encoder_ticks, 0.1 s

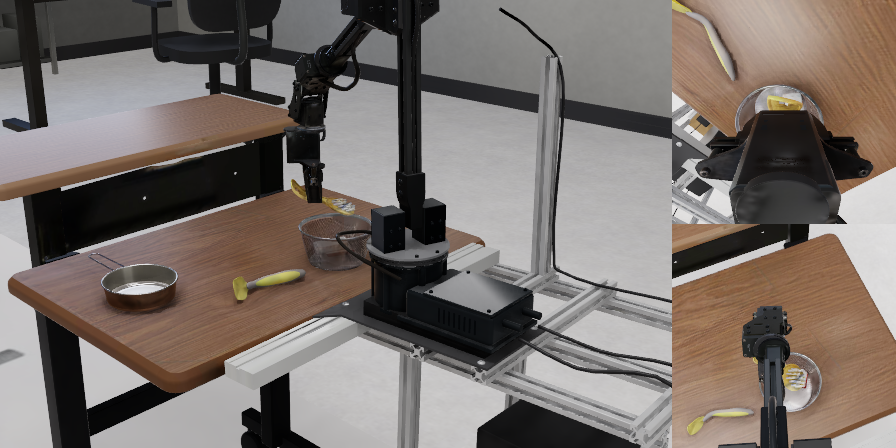R joints -21 2 31 2 58 -69, 249 -90 106, -2 1 -100, 73 -69 -2, 24. Camera -619 798 524, 64 -69 -35, -73 -68 0
1810,2069,2401,2066,2706,1267,24

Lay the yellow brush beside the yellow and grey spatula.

1814,2063,2399,2060,2710,1272,18
